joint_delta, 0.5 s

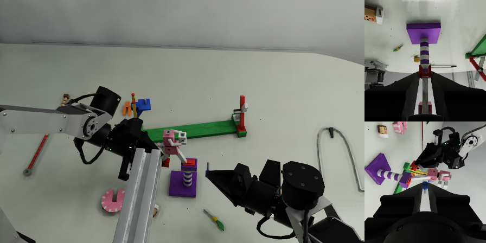R joints 31 52 7 30 -27 74, 203 -74 176, 50 83 -24, -1 28 96, 9. L joints -19 97 50 -17 51 60, 276 49 115, 1 -83 -56, 100 -1 2, 17. Camera -122 -37 708, 66 5 -75, 8 -100 0

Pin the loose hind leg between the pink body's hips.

R500500500500500500491 L496501505496500494483
